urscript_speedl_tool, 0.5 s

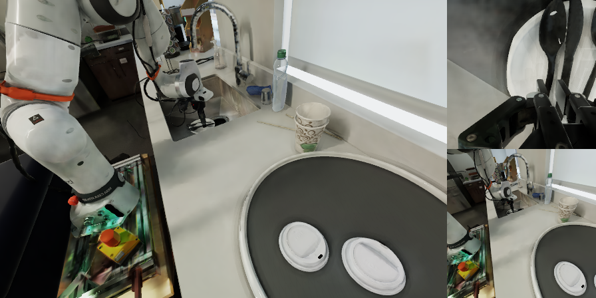R -199 573 847, -1 100 0, -23 0 97, 17. Camera 435, -10 67 73, 99 15 0

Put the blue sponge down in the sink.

speedl(in_tool([0.000, 0.000, -0.001, 0.00, 0.00, 0.00]), a=5)
rq_move(208)
